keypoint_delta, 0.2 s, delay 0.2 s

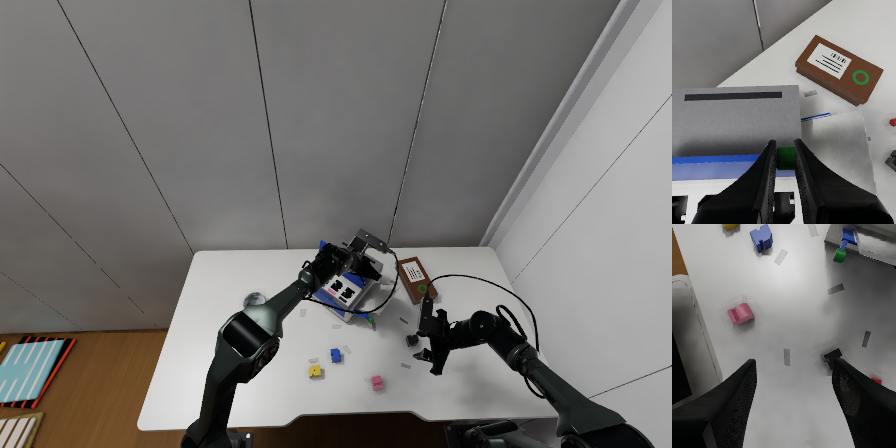R 238 817 306, -44 88 15, 31 0 95, 58. L 96 760 528, 39 77 50, 78 0 -62, 13. Camera 985, 1 74 67, 100 -2 0

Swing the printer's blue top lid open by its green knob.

R500500500500500500500500500 L508514512500486519520486503
